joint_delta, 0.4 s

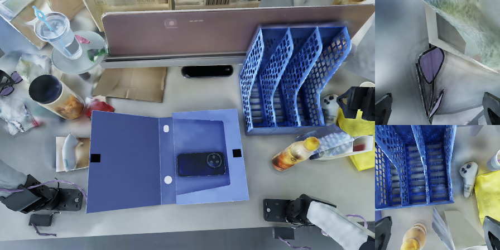R joints -13 74 91 -78 -6 -11, 277 -448 311, 48 -1 -88, -1 -100 1, 90. L joints 36 134 116 -65 13 61, 415 656 75, 23 -11 -97, -44 -90 0, 89. Camera 65 -41 778, 27 1 -96, 5 -100 1

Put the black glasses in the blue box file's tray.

L502518468552499499471
